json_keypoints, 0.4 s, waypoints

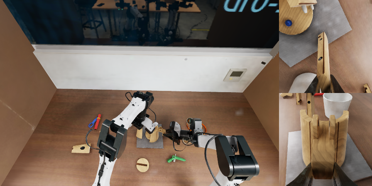R 341 -83 89, 25 90 -36, 96 -27 -1, 21. L 355 77 124, -11 6 -99, -84 53 12, 11. Camera -45 70 889, 66 1 -75, 3 -100 1
{"right": {"points": [311.5, -190.6, 132.2, 321.8, -77.2, 89.2, 361.0, -88.2, 89.0]}, "left": {"points": [368.2, 69.8, 242.7, 342.6, 85.2, 125.4, 368.2, 68.9, 121.7]}}

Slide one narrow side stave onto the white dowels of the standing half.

{"right": {"points": [311.3, -190.8, 131.9, 324.0, -78.0, 89.1, 358.6, -87.7, 88.9]}, "left": {"points": [369.8, 53.5, 240.5, 350.1, 66.8, 122.5, 365.9, 54.8, 120.2]}}
